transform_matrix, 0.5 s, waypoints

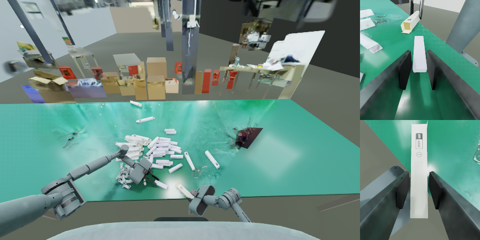R 314 -63 23, 32 38 -87, 77 -64 0, 35. L 409 175 24, -36 -79 -50, -91 42 0, 26. Base. Camera 71 1 880, 76 0 -65, 0 -100 -1
right matrix: 0.557 0.765 0.323 0.314 0.663 -0.644 0.383 -0.063 0.501 0.001 -0.865 0.023; gripper: 0.035
left matrix: -0.211 -0.908 -0.361 0.409 -0.452 0.418 -0.788 0.175 0.867 -0.003 -0.499 0.024; gripper: 0.026
base: 0.000 0.000 0.000

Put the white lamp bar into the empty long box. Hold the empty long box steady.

right matrix: 0.558 0.765 0.321 0.313 0.662 -0.643 0.384 -0.063 0.501 -0.002 -0.866 0.023; gripper: 0.025
left matrix: -0.210 -0.909 -0.360 0.409 -0.453 0.417 -0.788 0.175 0.867 -0.002 -0.499 0.024; gripper: 0.019
